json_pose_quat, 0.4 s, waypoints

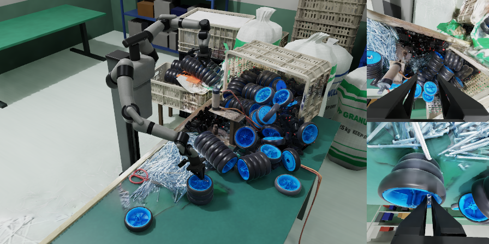R 577 -216 104, 42 1 -91, -4 100 0, 9. L 232 392 424, 9 16 -98, -26 96 14, 44. Camera 1174 -1282 1287, -46 69 -56, 83 56 0
{"right": {"position": [0.577, -0.216, 0.104], "rotation": [0.216, -0.022, 0.976, 0.002], "gripper": 0.009}, "left": {"position": [0.232, 0.392, 0.424], "rotation": [0.055, -0.125, 0.988, 0.076], "gripper": 0.044}}

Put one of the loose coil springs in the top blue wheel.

{"right": {"position": [0.576, -0.216, 0.100], "rotation": [0.213, -0.022, 0.977, 0.003], "gripper": 0.024}}
